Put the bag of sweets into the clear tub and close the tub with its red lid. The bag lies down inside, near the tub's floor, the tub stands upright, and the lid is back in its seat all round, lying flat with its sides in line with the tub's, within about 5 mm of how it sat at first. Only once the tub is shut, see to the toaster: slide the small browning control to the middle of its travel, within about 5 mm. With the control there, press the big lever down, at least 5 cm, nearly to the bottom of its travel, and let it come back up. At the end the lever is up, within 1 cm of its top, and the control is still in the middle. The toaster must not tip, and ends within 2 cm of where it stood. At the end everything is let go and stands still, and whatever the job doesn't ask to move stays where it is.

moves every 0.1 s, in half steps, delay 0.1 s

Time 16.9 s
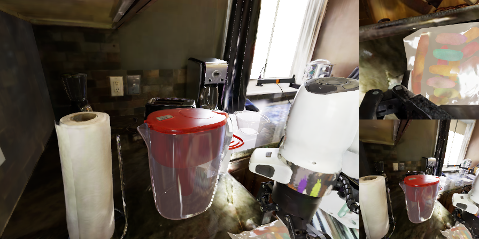C521 R556598318501600501524501403087e629451357

R500498500500500500460
R500498500500500500460
R500498500500500500460
R500498500500500500460
R502500500500500500460
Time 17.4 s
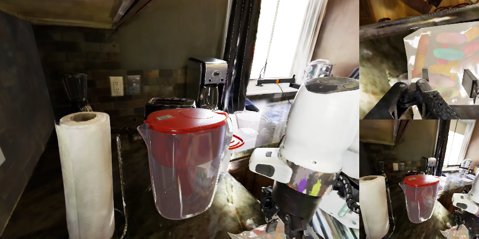C521 R556598318500600501524501403042e629451357

R504500501500500498463
R504502501500500498464
R504502501500500498464
R504502501500500498464
R504502501
R504502501
R504502501
R504502501
R504500501
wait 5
R502486500
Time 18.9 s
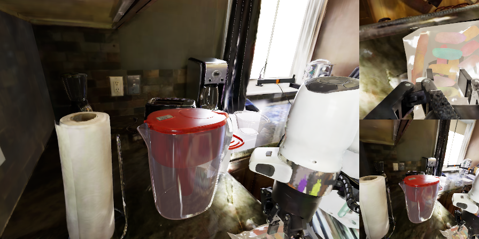C521 R556598318500600501524501403036e630451357

R502470500
R500424502
R494380499
R490346510494500507490
R492330527493498511490
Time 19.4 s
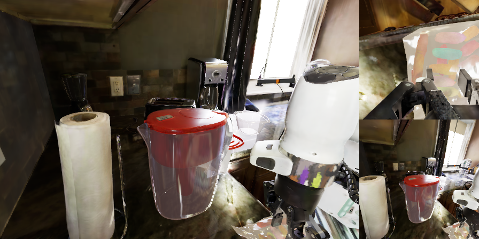C521 R558591320505600504523502403036e637451359

R507350567493500511490
R521376599493504511490
R532412630493506511490
R539442654493508511490
R541462673497508512490
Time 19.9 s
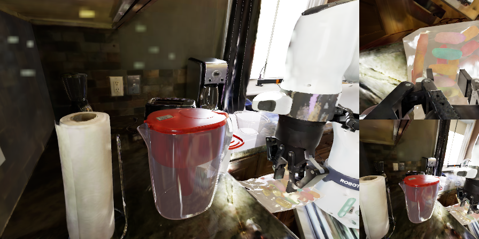C521 R561570335506600502518501402036e663457366

R542470679497506512490
R540474679499506514490
R536476676499506514490
R534478676499504514490
R534480676499504512490
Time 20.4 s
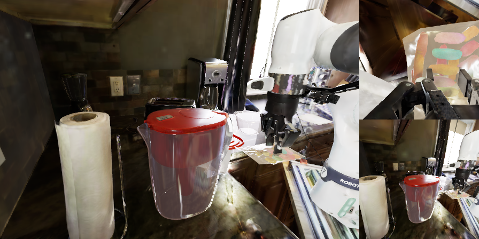C521 R571567368506600501511500401036e682468363

R532484677499504512490
R532486677500504510490
R530488679502504509490
R524486684502504509490
R519486691503502507490
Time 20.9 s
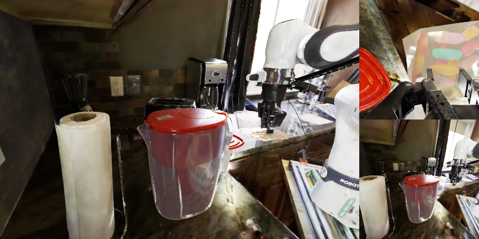C521 R580567399504600499506499400036e685472353

R517488697503502507490
R516490702503502505490
R517492707505504503490
R520494712506504501490
R522496714506504499490
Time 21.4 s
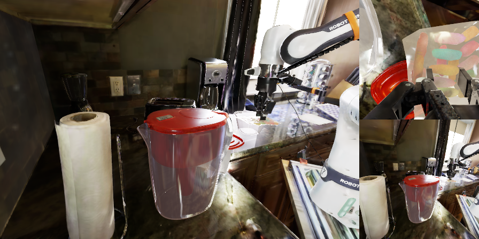C521 R587566429500600498501498400036e673463356

R523496708506502499490
R520494701508502500490
R510500674508500500490
R499504649508500502490
R488512608508498502490
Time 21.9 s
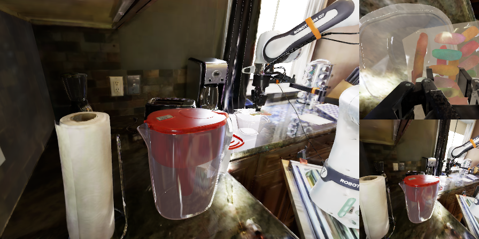C521 R595567460502600498497498400036e656455369

R483514576507498504490
R478508552507496504490
R477498540507496506490
R476490534506496508490
R476486532508496510490
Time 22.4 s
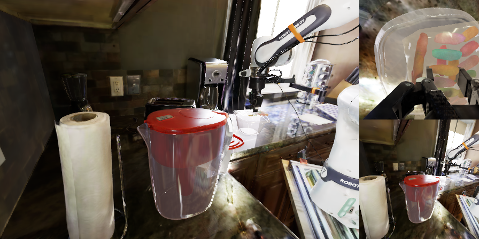C521 R597571467505600497496498400036e646452375

R477484530508496510490
R477484530508496510490
R482486525506498508490
R488492516503498505490
R494496507
